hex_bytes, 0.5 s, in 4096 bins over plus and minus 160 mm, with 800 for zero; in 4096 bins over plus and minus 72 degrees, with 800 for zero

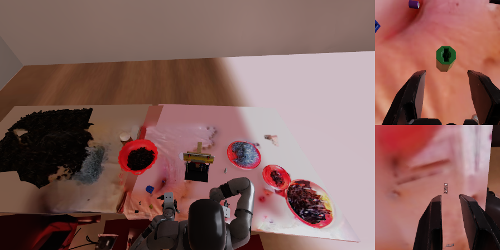R 132 1039 244, 0 100 0, -20 0 -98, 18. L -89 1030 313, -1 71 70, 100 -1 3, 42. Camera 1077, 1 76 65, 100 -1 0

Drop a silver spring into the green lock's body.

8087F390F801800806C397FB7FB9918008008007C3
